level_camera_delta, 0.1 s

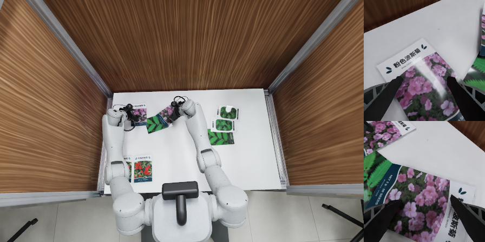R -83 1265 505, -51 82 26, 51 4 86, 82. L -324 1265 501, 32 82 48, 84 -1 -54, 74. Camera 1301, -1 95 33, 100 1 0

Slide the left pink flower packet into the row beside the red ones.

R502500505500502500501 L501500505500500501499
